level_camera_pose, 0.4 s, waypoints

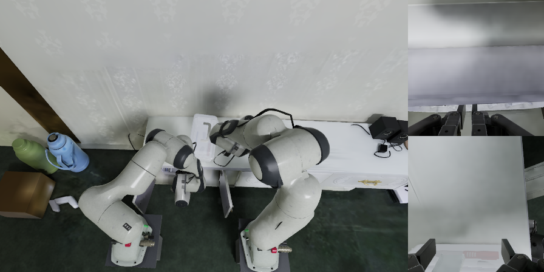R 151 1153 621, -20 96 18, -24 12 -96, 88. L -80 1488 636, 1 53 85, -100 -3 3, 13. Camera 1565, 2 86 51, 100 -3 0
R538788405480596518476512404088 L480872409501553585400497503013

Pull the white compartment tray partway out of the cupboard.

R538788405480597517476511404088 L479873408504553585400499505000
